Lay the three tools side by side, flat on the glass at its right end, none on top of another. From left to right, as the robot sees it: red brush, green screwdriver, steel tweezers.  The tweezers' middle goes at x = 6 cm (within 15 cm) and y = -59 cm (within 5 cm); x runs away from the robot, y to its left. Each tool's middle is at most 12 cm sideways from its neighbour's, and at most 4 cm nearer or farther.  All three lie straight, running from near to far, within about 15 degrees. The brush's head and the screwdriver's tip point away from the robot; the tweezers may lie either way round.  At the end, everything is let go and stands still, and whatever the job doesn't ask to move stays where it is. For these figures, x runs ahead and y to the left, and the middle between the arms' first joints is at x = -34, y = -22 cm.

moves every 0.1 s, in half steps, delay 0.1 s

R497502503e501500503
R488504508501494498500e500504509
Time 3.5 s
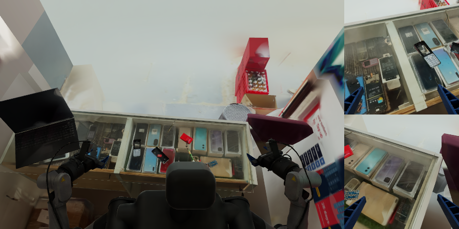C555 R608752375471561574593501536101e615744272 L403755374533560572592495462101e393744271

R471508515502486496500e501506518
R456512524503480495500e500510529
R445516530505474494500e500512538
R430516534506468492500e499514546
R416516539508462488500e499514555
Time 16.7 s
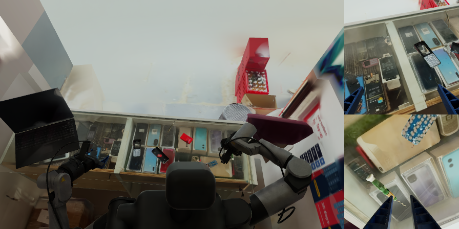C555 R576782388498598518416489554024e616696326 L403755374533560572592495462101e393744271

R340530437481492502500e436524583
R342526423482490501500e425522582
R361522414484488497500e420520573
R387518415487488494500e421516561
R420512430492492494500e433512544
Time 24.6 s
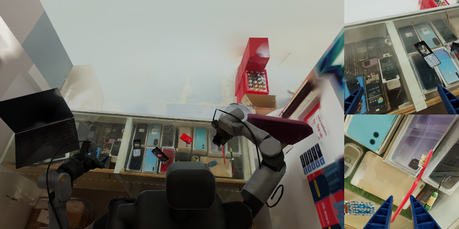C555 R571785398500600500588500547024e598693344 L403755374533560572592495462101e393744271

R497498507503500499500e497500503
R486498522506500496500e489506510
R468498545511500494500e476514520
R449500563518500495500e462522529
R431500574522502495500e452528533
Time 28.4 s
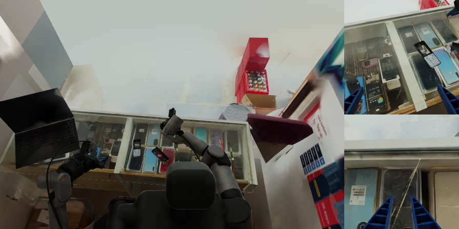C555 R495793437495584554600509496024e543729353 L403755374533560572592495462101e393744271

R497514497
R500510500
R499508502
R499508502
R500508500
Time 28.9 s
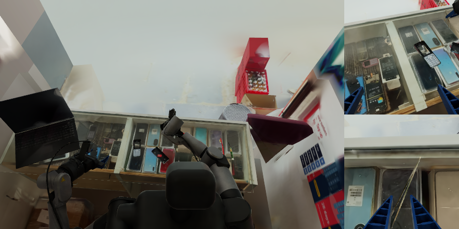C555 R495796437495584553599509496024e542731352 L403755374533560572592495462101e393744271

R500508500
R500508500
R500506500
R500500500
hold
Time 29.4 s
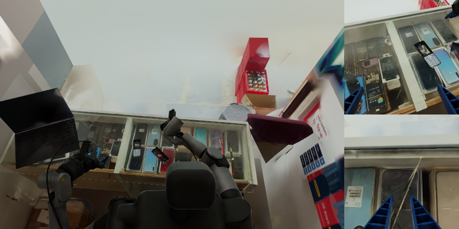C555 R495797437494584554599509496024e542731352 L403755374533560572592495462101e393744271

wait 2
R500500500500500500489
R500500500500500500489
R500500500500500500490
R500498500500500500495
hold
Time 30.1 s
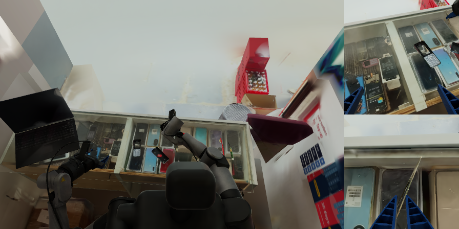C555 R495797437494584553599509496010e542731352 L403755374533560572592495462101e393744271

hold
hold
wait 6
R500500500500500500492
R500500500500500500492
R500500500500500500495
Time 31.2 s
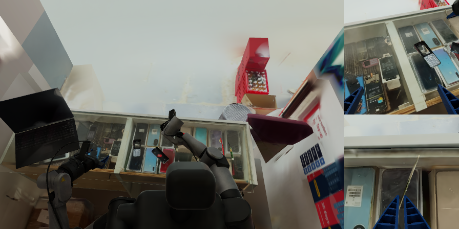C555 R495797437494584553599509496006e542731352 L403755374533560572592495462101e393744271

hold
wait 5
R500488500
R500476500
R502462501
R505456498502496501496
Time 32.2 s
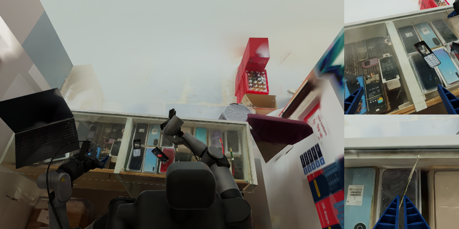C555 R495794436495585553600509496005e544730353 L403755374533560572592495462101e393744271

R530440492502486501496
R551428486500478500496
R541456492500488500496
R512486499
hold
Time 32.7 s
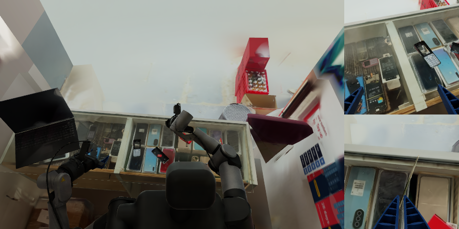C555 R502781434489584553599509506005e557729355 L403755374533560572592495462101e393744271

hold
hold
R502500501500498500496e504500500
R509500504501494498496e513494501
R523498508503486495496e527488504
R537494510504480491496e542482504
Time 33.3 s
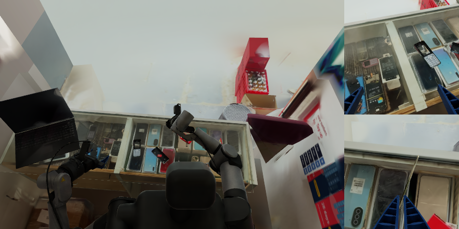C555 R504782434488585552599508510005e559728355 L403755374533560572592495462101e393744271

R550492512505476489496e553474504
R563496511504472486496e563466502
R579500505503472484496e572460498
R593504499500472485496e578456492
R604510488498470486496e584452484
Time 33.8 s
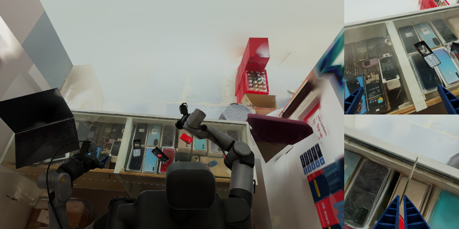C555 R516782435484585550595499532005e572722355 L403755374533560572592495462101e393744271

R617512479495474487496e589448475
R631514470494478489496e588446466
R635512461493484492496e589446455
R642512451492490498496e587446445
R638508444494494504496e583448435
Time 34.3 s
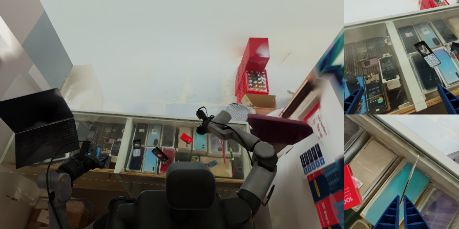C555 R545786428481589541584493554005e595709348 L403755374533560572592495462101e393744271

R638506440496500505496e577452428
R629502436497506507496e567456425
R620500436498512510496e558460421
R609496440501516512496e549466421
R598494444504516511496e542472423
